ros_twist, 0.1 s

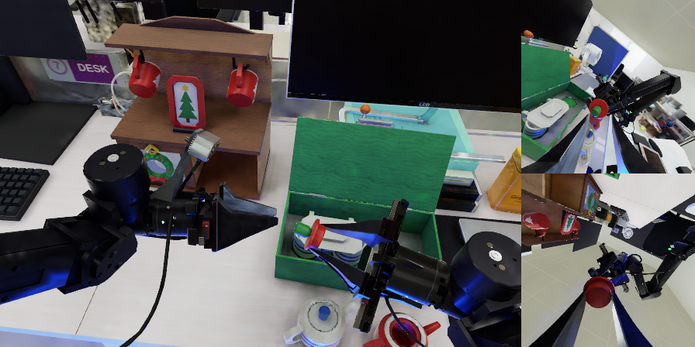R 251 -58 208, 31 95 3, -89 30 -36, 32. L 255 20 238, 10 -99 -2, -82 -10 56, 34. Camera -17 -6 607, 68 8 -72, 12 -99 0

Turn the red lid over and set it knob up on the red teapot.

right_twist: {linear: {x: 0.000, y: 0.023, z: 0.012}, angular: {x: 0.28, y: -0.12, z: 0.07}}
right_gripper: {position: 0.021}
left_twist: {linear: {x: 0.000, y: 0.000, z: 0.000}, angular: {x: 0.00, y: 0.00, z: 0.00}}
left_gripper: {position: 0.035}
